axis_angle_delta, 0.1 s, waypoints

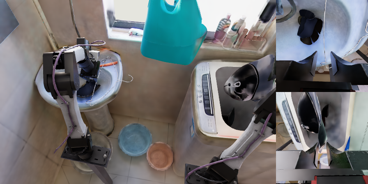R 374 -458 739, 42 1 -91, -6 -100 -4, 24. L 390 374 530, 36 0 -93, 2 -100 1, 41. Camera -200 -7 1288, 58 12 -80, 19 -98 0

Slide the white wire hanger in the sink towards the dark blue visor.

right position: 0.1 -0.1 -1.1; rotation: -0.08 -0.84 -0.53 0.8; gripper: 0.0
left position: 0.3 -0.1 -0.6; rotation: 0.43 0.07 0.90 0.4; gripper: 4.1
